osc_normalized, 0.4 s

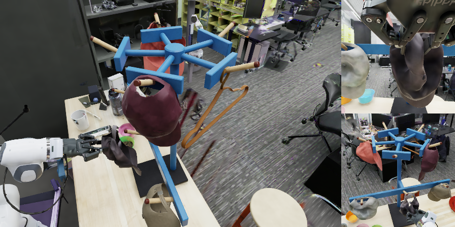R 462 48 350, 91 14 -40, 16 -99 0, 41. Camera 552 -579 1039, 23 71 -67, 95 -31 0

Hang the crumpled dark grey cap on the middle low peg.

[-0.003, 0.001, 0.000, 0.000, 0.000, 0.000, 0.95]
